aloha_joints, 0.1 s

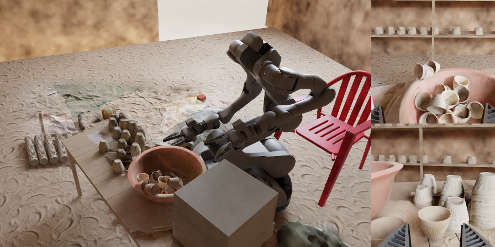R joints -89 1 -6 -99 -6 19 1, 453 -137 59, 98 13 -18, 13 -99 0, 63. L joints 127 -3 -8 -163 -6 16 -6, 346 249 259, 94 -2 -34, -1 -100 2, 119. Camera 912 1414 1310, -29 -77 -56, -94 35 0
[2.215, -0.053, -0.133, -2.846, -0.108, 0.280, -0.099, 0.99, -1.546, 0.019, -0.113, -1.729, -0.100, 0.330, 0.010, 0.52]

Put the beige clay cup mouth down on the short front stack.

[2.215, -0.053, -0.133, -2.846, -0.108, 0.280, -0.099, 0.99, -1.540, 0.020, -0.115, -1.721, -0.102, 0.338, 0.008, 0.53]
